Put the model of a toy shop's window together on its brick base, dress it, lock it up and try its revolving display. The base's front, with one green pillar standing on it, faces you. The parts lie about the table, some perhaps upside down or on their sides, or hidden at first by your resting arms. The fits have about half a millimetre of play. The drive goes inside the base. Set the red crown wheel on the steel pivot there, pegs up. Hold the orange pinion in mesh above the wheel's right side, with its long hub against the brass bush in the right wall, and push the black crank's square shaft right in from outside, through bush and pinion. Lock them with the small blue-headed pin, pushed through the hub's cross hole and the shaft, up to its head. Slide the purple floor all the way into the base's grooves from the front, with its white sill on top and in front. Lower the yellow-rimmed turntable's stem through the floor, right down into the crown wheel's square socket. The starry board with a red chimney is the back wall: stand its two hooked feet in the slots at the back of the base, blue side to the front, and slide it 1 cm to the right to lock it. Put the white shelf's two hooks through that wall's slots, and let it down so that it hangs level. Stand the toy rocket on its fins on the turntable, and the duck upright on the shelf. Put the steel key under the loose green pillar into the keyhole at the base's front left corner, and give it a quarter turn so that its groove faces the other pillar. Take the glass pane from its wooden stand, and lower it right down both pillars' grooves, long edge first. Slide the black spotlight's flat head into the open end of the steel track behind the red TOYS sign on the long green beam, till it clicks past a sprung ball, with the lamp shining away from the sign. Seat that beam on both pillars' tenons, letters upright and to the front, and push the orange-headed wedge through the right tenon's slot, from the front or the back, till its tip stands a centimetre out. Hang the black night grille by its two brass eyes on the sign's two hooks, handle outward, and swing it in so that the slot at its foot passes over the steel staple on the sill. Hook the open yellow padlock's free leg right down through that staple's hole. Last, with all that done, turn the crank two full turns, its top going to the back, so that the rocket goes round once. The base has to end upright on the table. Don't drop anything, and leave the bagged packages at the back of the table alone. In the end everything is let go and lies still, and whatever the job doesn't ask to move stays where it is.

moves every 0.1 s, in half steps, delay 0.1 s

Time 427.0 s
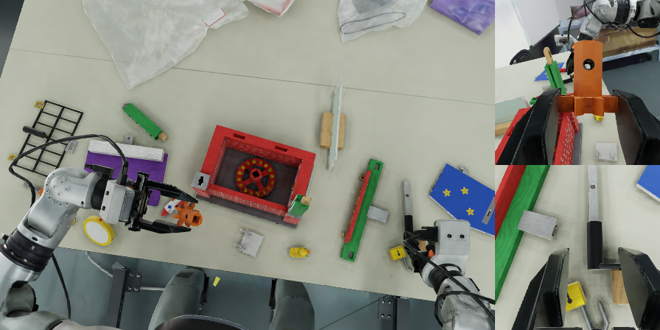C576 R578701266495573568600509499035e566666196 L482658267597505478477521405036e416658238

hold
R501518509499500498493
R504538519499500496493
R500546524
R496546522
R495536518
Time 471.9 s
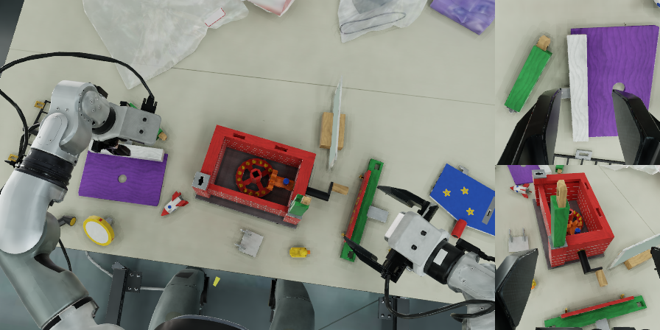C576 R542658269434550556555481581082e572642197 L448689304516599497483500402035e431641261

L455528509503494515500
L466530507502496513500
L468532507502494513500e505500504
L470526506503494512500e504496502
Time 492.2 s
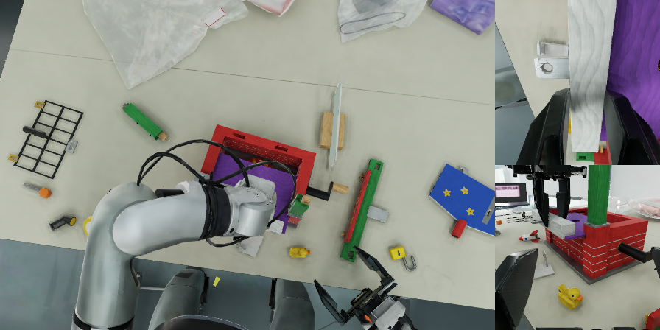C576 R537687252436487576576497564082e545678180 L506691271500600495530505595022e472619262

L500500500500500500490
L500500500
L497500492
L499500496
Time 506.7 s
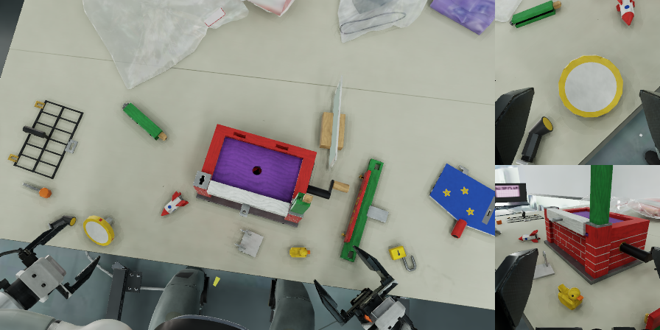C576 R537687252436487576576497564082e545678180 L429697261554545572566531432076e413640235

L495502493496494498500e498498489
L495500493496494498500e498496489
L496496501499492498500
L502494506502494496500
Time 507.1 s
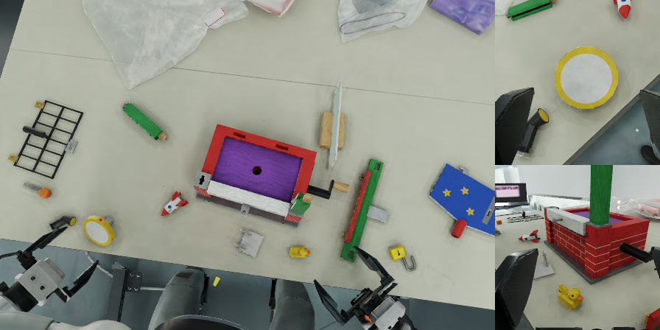C576 R537687252436487576576497564082e545678180 L429698260553546571566530431076e413640234

L498500497
L497504492
L501502494
hold
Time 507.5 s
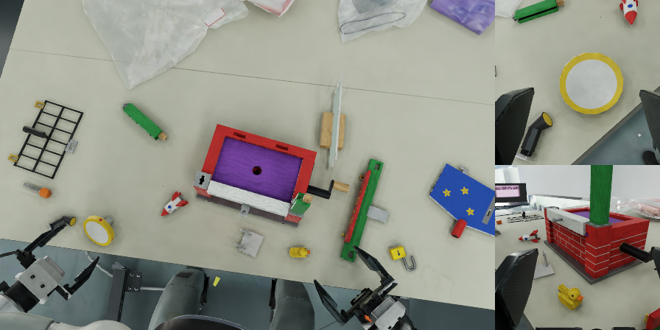C576 R537687252436487576576497564082e545678180 L428697261552545573568530433076e413640234

hold
hold
hold
hold
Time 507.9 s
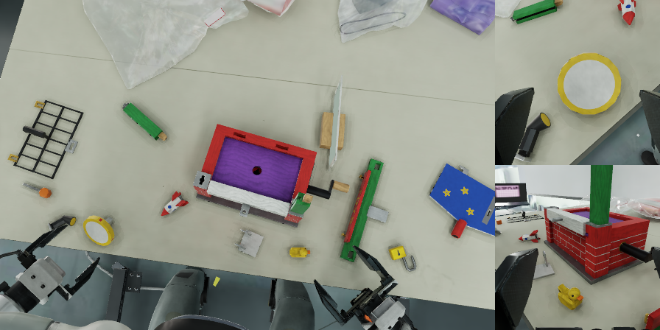C576 R537687252436487576576497564082e545678180 L429697261552545572568529433076e413641234

L505520511498500501507
L514538520498500501507
L515544526
L511538524
L509526523
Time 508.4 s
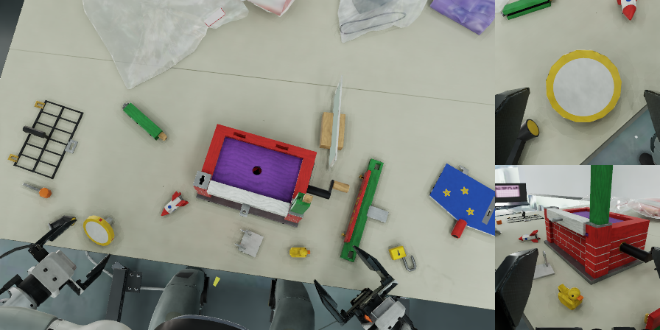C576 R537687252436487576576497564082e545678180 L432703264553545572568528433082e413644236

L512520521
L507512514e499502496
L505506507e497500492
L503498508
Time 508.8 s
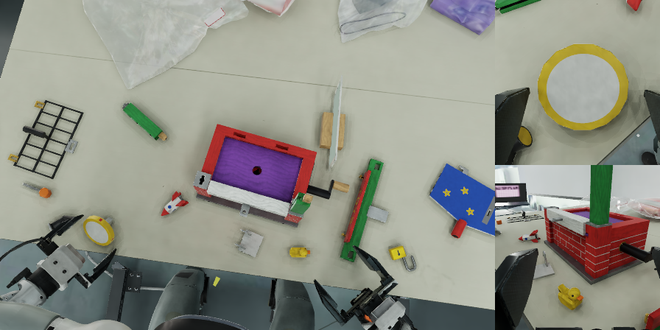C576 R537687252436487576576497564082e545678180 L432707265552547571568528432082e413646237

L505494514
L502498506502500499460
L501498504502500499460
L502498503502500499460
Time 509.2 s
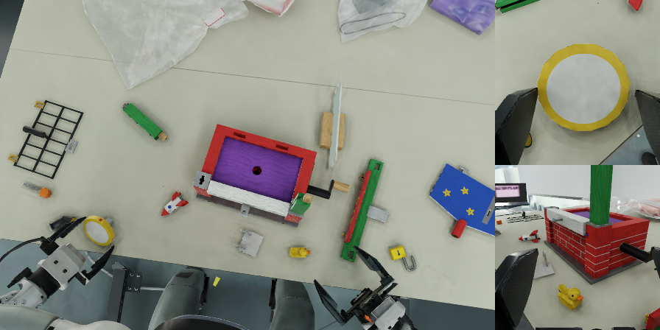C576 R537687252436487576576497564082e545678180 L433706266552547572568528433062e413646236

L502498503502500499460
L501498502502500499460
L503500501500500500460
L502470499
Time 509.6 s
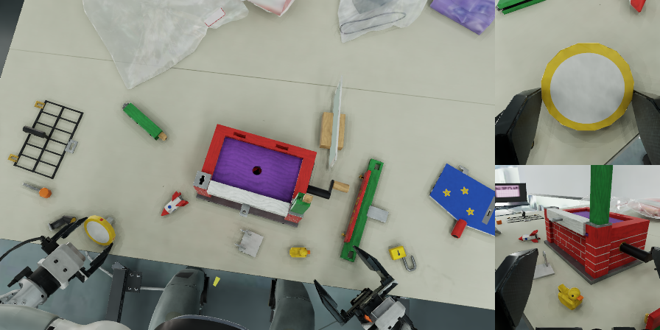C576 R537687252436487576576497564082e545678180 L433706267551546572569529433062e413645236

L502440499
L498450497
L503484493
L505504494
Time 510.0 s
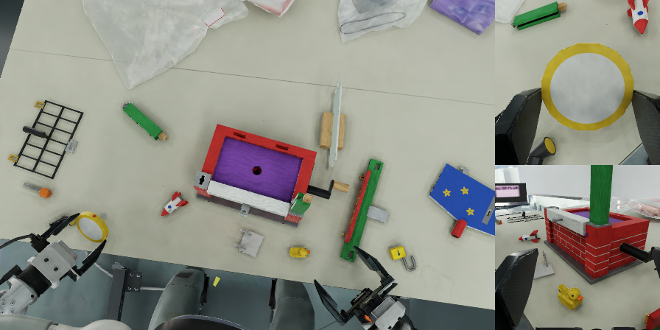C576 R537687252436487576576497564082e545678180 L432698267551546573568530433062e413637233

hold
hold
hold
hold
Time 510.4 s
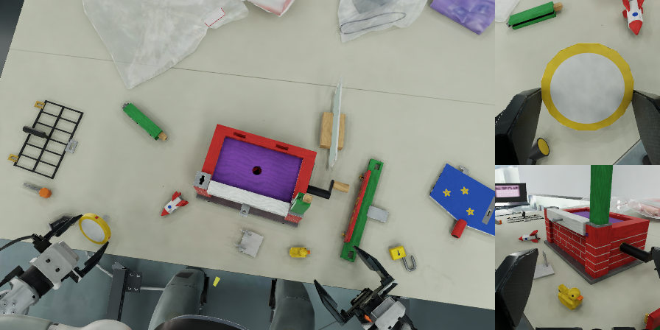C576 R537687252436487576576497564082e546677180 L433698266552546572568529433062e413637233

R520470515493492493500 L518474526
R542438529485482486500 L538446552
R552422537481480484500 L551436564500500500490
R549424537483484490500 L563454554494504499490
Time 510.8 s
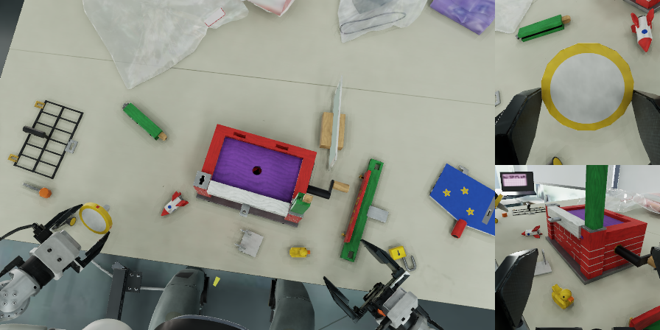C576 R541682254429496571571496570082e553673181 L436693272550546573568531433062e414631229

R546434532486488490500 L565464550494506502490
R548434530486486490500 L567464549490508507490
R549432529486486490500 L569466547487512513490
R549434529487488492500 L565468542486514515490
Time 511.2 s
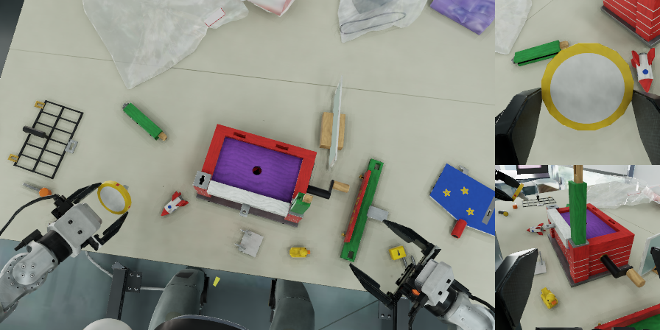C576 R549669260421510561561499579082e565663189 L447686280551553568565528429062e415626224

R534456518492496496500 L570472542485516517490
R522478507 L573472542485516517490
R511490502 L571472536487516516490
R508488504 L568472536488516518490
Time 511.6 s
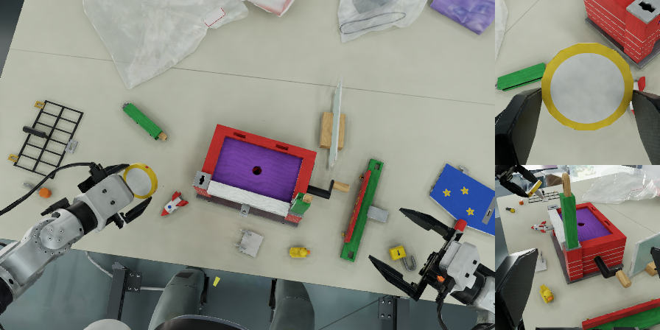C576 R552665262420514558559501581082e569658194 L457684286551564557556525421062e415627228

R508488504 L571472536486516519490
R505488504 L566472537488514518490
R505490504e506486501 L559472537489510520490
R504494502e506484501 L562474538487510521490
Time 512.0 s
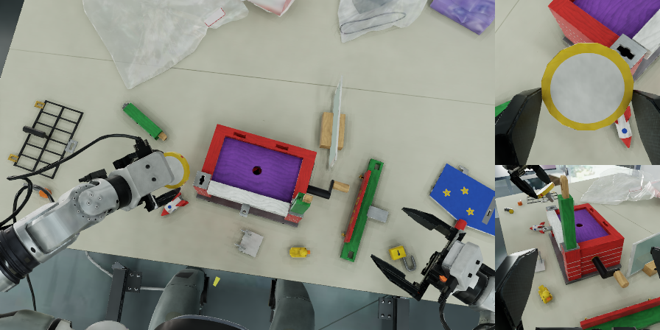C576 R553664262420514558559501581082e569657194 L470682290550575544544521413062e417633241

L560476531490510517490
L558478531488508518490e571510582
L562478530488510518490e584502576
L561474529493510515490
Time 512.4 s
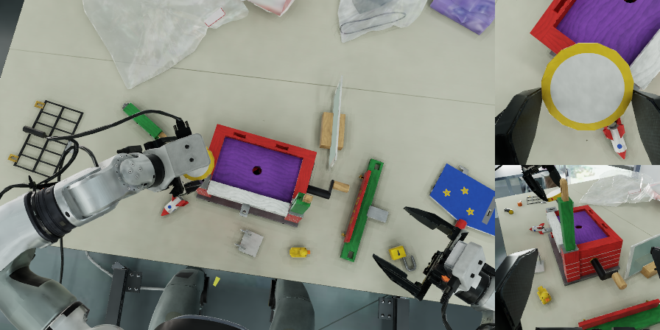C576 R553664262420514559559500581082e570656194 L483682292543586526531513406062e429636258

L554470533494508516490
L564478526487512521490
L575482521484518523490
L561486519484514523490
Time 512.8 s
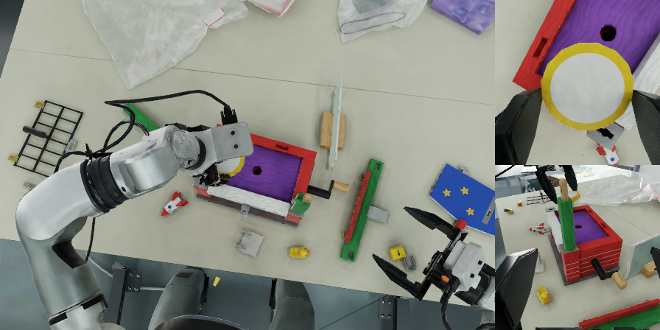C576 R553664262420514559559500581082e570656194 L495680294533593512520506402062e445634266

L536484517493508515490
Re503486501 L532484507498506508490
Re503486501 L530484499501506504490
L538484491501508504490
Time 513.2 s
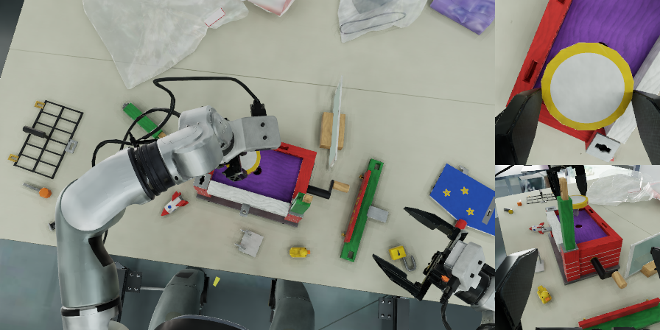C576 R553664262420515558559500581082e570655194 L500681293524597503515499401062e457631268

L531482496504506502490
L528480498503504501490
L523478501506504498490
L518482505508502497490
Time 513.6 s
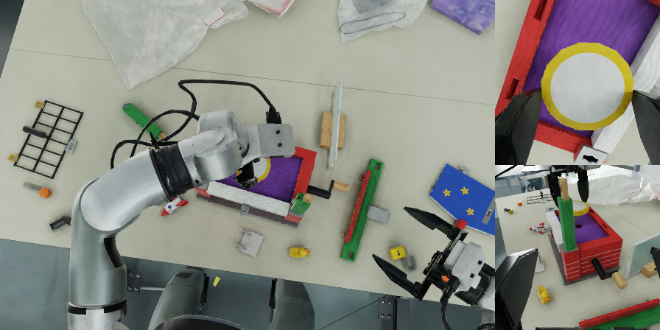C576 R553664262420514559559500581082e570654194 L502682291522598499513496401062e461631268

L515488507508502497490
L515494504508502497490
L517498503507504495490
L517494503507502495490
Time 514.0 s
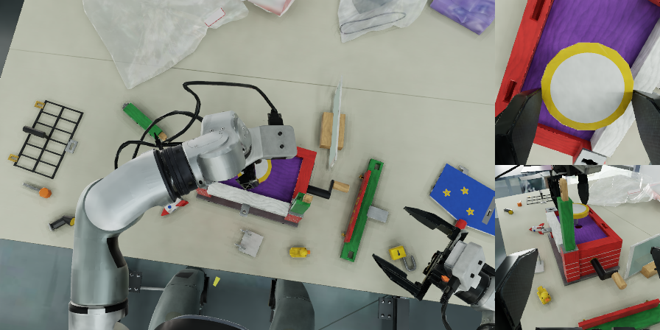C576 R553664262420514559559500581082e570654194 L502684291521598500514497401062e462631268

L518486502505504494490
Re503490501 L516486501507504495490
Re503490501 L516486501505504497490
L514486503505502497490
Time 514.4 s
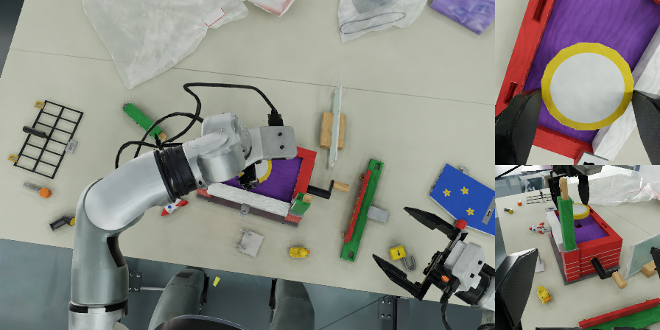C576 R553664262420514559559500581082e570653194 L503684291521598501513498401062e462632268

L514486503504502495490
L513486501504502495490
L508488502
L504492502
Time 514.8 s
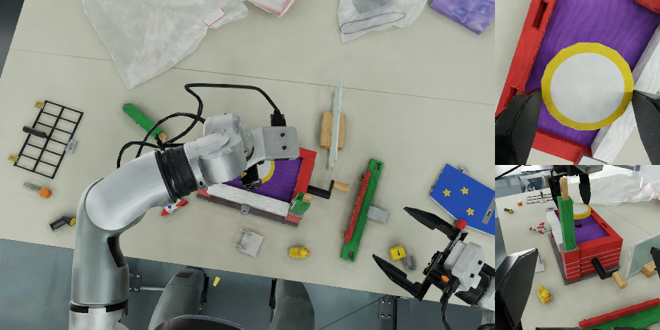C576 R553664262420514559559500581082e570653194 L504683291523597501513499401062e462632268

L501494502
L501496502
hold
hold
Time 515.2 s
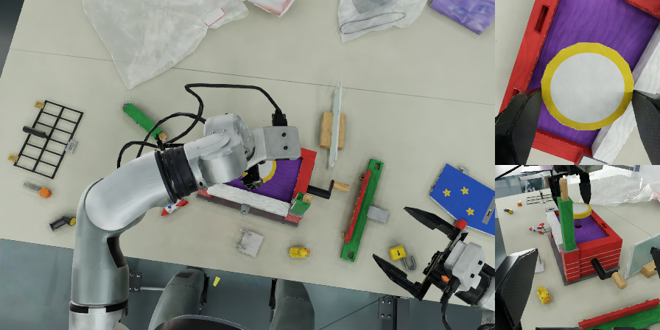C576 R553664262420514559559500581082e570653194 L504682292523597503513500401062e462632268

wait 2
L498502501
L499504503
L499510503
L499516503500502500490
L498516501
L500518500
L498520501
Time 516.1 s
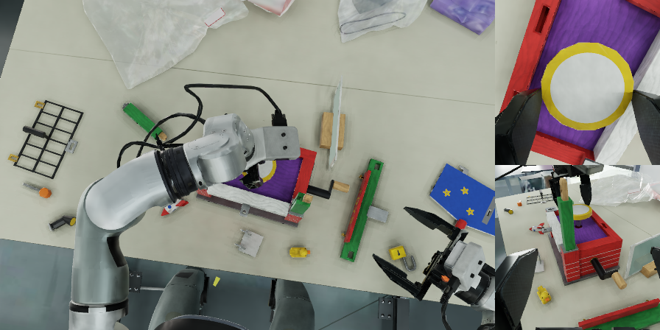C576 R553664262420514559559500581082e570653194 L504684292524597503512500401062e462633268

L498520501
L500518500
L502520499
L502520499
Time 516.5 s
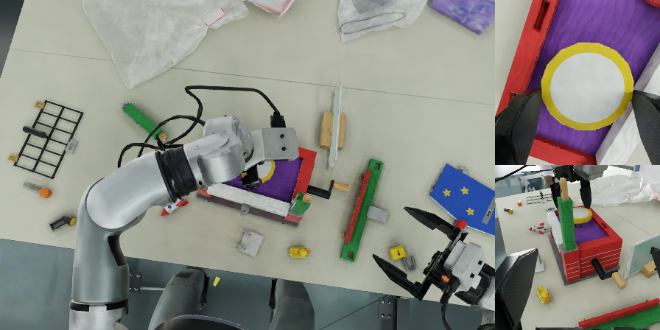C576 R553664262420514559559500581082e570653194 L504686292523597503512500401062e462634269

L502518499
L502516499
L502518499
L501520497
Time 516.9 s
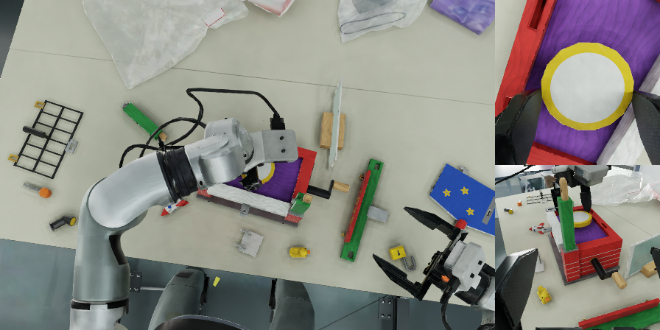C576 R553664262420514559559500581082e570653194 L504689292523597502512499401062e462636269

L500522500
L500518500
L500512500
L500508500
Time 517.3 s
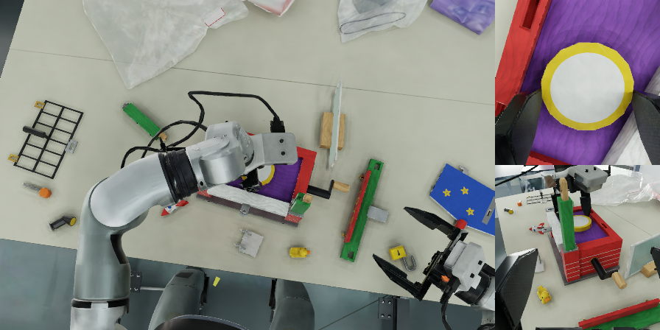C576 R553664262420514559559500581082e570653194 L504691292523597502512500401062e462637269

L500506500
L500506500
L500506500
L500504500
hold
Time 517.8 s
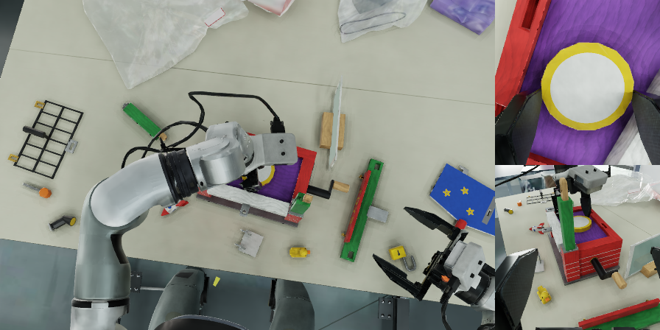C576 R553664262420514559559500581082e570653194 L504691292523597502512500401062e462637269

hold
hold
L500500500
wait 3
L500500500500500500514
L500500500500500500507
L500500500500500500505
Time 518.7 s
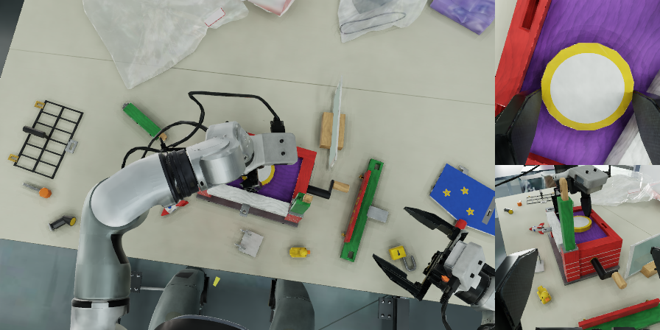C576 R553664262420514559559500581082e570653194 L504691292524597503512500401070e462637269

hold
hold
hold
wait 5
R516514501494514499460 L497484499
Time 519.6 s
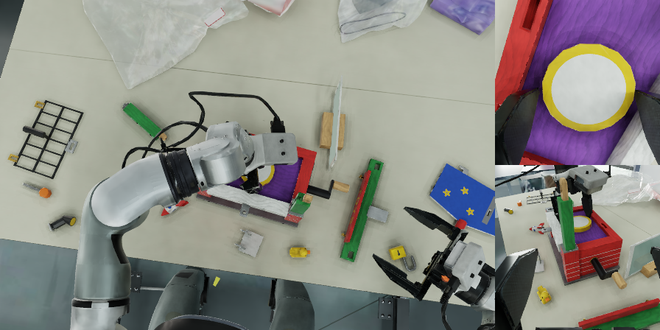C576 R553664262420514559559500581082e570653193 L504691292523597503512500401068e461637269

R531528503492530498460 L492468498
R542534505489540498466 L490456500
R545534506489542495485 L492454496
R546532507489544495494 L494464495502500496500
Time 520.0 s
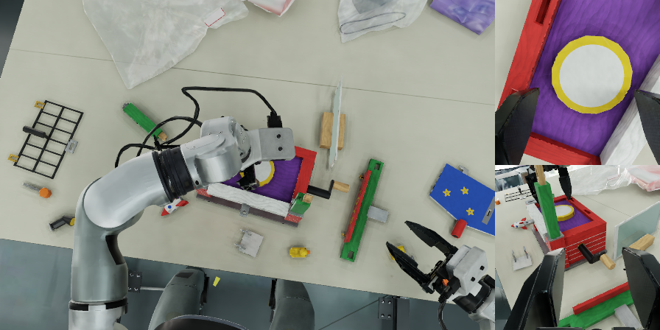C576 R559669263432519570572505569038e569652189 L503686293523597504512501401068e460634269

R548534506488544496500 L492472496502500492500
R548534506488544496500 L494482495506500481500
R548536503488544496500 L495490493509500474500
R547536502488544496500 L498494489512502465500
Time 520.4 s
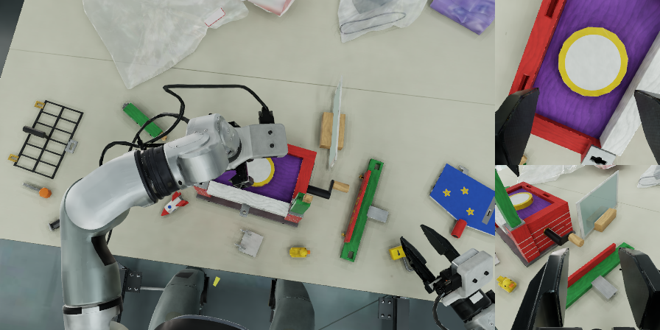C576 R568677264456527585590508544035e567652185 L500682293531595507515503401068e453634268

R547536502488544496500 L501490487515504461500
R548538503487542495500 L502486489517504457515
R549538501486544497500 L505482489518504456515
R548542499484544499500 L505482489520504455509
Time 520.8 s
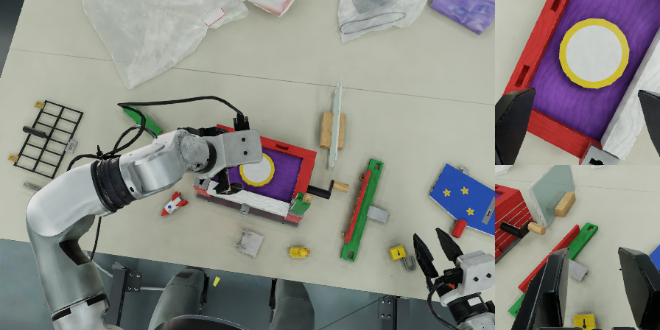C576 R577682265480535592598508518035e566653182 L496683292549586515518507402081e439640265

R547544497484544499500 L505480489520504455500
R547544497484544499500 L506478491522504454500
R547544497484544499500 L506476491522504454500
R545544496484544499500 L503474493522502454500
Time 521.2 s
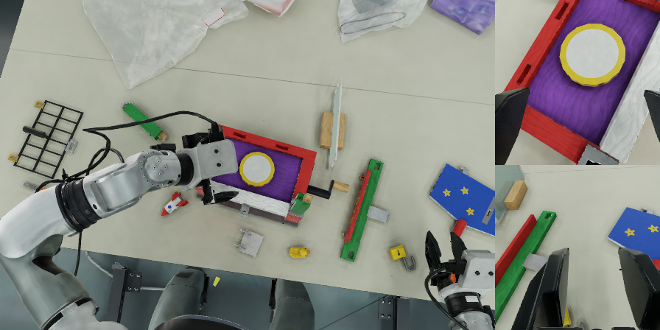C576 R585689265505543590599507491035e565655183 L495684290568570523521511403082e428645258

R545546496484544499500 L501474497524502454500
R543544495486544500500e497534517 L501474497523502455500
R538542496486540500500 L501474497523502460500
R530536491487530499500 L501474497520502469500
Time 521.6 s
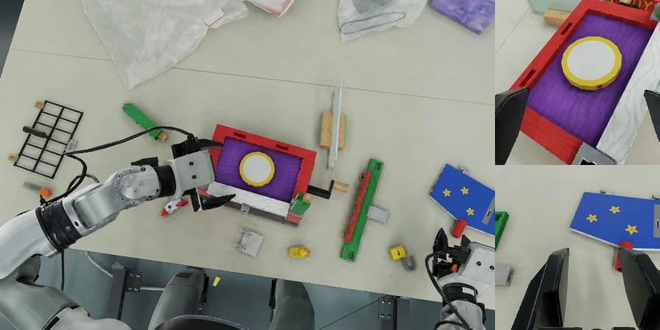C576 R593696265528549583594505465035e566658185 L493683290582549529525515404082e421649251

R526530492487522499500 L501476497516502474500
R522526493490520500500 L499482498511502478500e490520482
R517522496493518500500 L497488499511500480500e493522483
R514520495493516500500 L498486501510500483500
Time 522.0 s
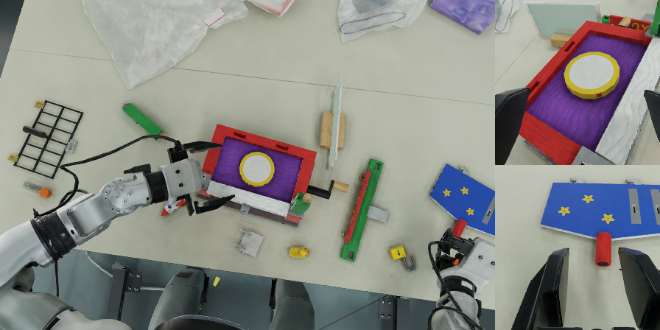C576 R597699265539553576588502453035e566661188 L493682289587537532527517405082e419651247

R512518497493514500500 L498484501511500485500
R511514498494510499500 L497488499508500487500
R505512497497506499500 L495490496510500479500
R501506497 L491490494513500469500
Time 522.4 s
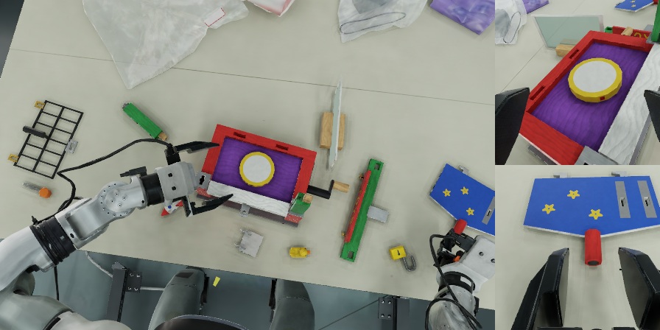C576 R599701264543555572585501448035e566663189 L492681289589529534529520406082e418654245

L492490496511500473500
L496486498509500484500
L499488498505500494500
L501494497
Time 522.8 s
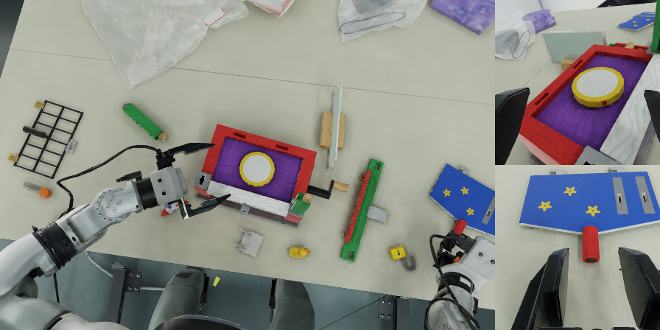C576 R599702264544555571585501447035e566663189 L491680289592517535532521407082e418657243

L501496497
L501498497
L502498496
L502498496
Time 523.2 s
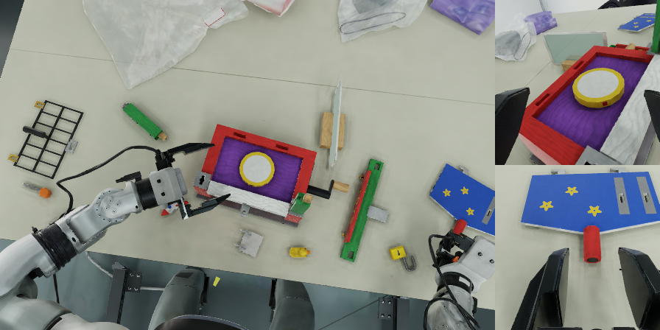C576 R599702264544555571585500447035e565663189 L491680289592516536532521408082e418657243

hold
hold
hold
hold
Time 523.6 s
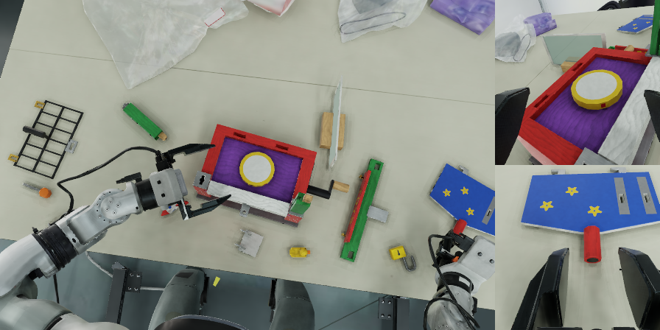C576 R599702264544555571585500447035e565664190 L492679289592516536532521408082e418657243

R507518510
R514536520
R519546521
R519544514497502499500
R515534511
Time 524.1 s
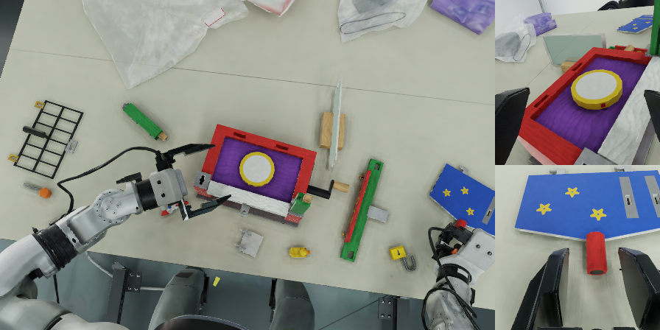C576 R602707268544554572585501447035e565667194 L492679289592516536532521408082e418657243

R513528513
R507516507
R503510501
R499504498
